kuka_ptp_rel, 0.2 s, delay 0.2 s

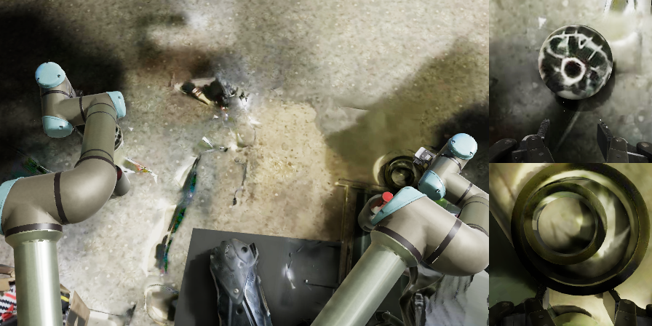R joints 59 -4 51 -133 -89 93, 730 -500 14, -5 5 -100, 83 -55 -7, 62. L joints 109 -4 37 -127 -89 -63, 772 637 96, 4 4 -100, -99 13 -3, 56. Camera 60 -14 1724, 37 5 -93, 14 -99 0

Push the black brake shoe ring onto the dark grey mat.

R: PTP_REL {A1 0.79, A2 0.56, A3 -1.47, A4 0.96, A5 -0.22, A6 -2.62}
R: GRIP(62.2)
L: GRIP(56.3)
